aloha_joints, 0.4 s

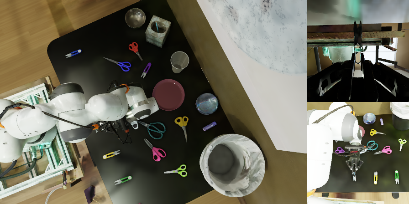R joints -10 57 1 -99 -12 76 -3, 284 -98 87, -99 -1 -16, 1 -100 2, 15. Camera 559 -240 1414, 4 12 -99, 93 -37 -1
[-0.183, 0.997, 0.019, -1.722, -0.202, 1.318, -0.057, 0.17]

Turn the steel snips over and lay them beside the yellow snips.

[-0.194, 1.000, 0.038, -1.693, -0.185, 1.549, -0.060, 0.00]
